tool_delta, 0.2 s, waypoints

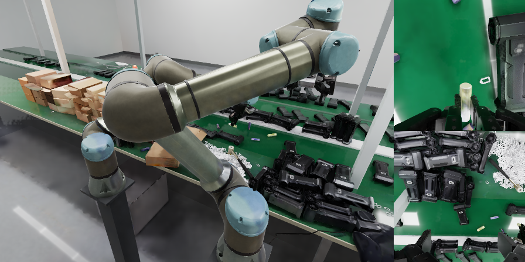R 368 285 728, 23 88 42, -87 -1 49, 88. L 226 660 1252, -19 97 18, -70 0 -71, 15. Camera 710, 0 49 87, 100 0 0

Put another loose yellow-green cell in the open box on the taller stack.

L454529440504500513485
